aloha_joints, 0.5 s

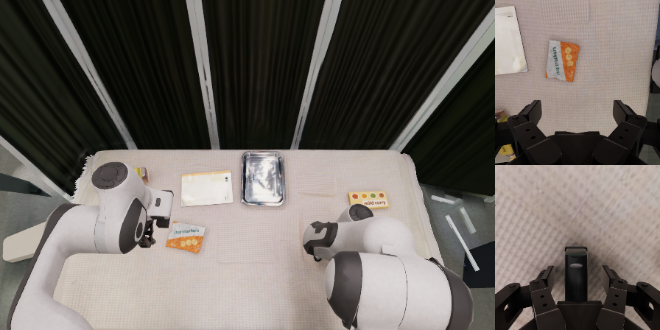R joints 5 11 -15 -158 10 168 -13, 375 -336 23, 0 -1 -100, -78 -63 1, 56. L joints 1 -41 0 -153 0 112 45, 333 255 310, 0 0 -100, -100 -1 0, 85. Camera 65 -26 1174, 49 2 -87, 4 -100 0
[0.013, -0.713, 0.002, -2.668, 0.000, 1.963, 0.783, 1.00, 0.091, 0.185, -0.267, -2.752, 0.173, 2.925, -0.232, 0.66]

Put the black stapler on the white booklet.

[0.013, -0.713, 0.002, -2.668, 0.000, 1.963, 0.783, 1.00, 0.056, 0.186, -0.233, -2.742, 0.194, 2.915, -0.252, 0.66]
